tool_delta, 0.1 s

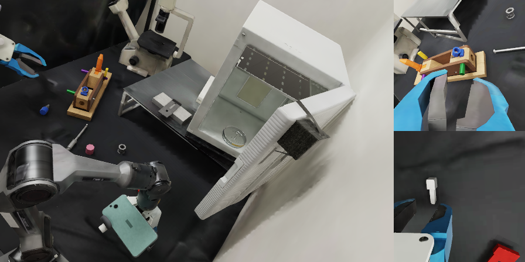R 138 822 370, 4 100 1, -71 2 70, 37. L -323 666 802, 82 48 32, 5 49 -87, 29. Camera 867, 26 66 71, 93 -37 0

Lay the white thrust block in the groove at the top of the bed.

R504500522498504501499 L500500500500500500501
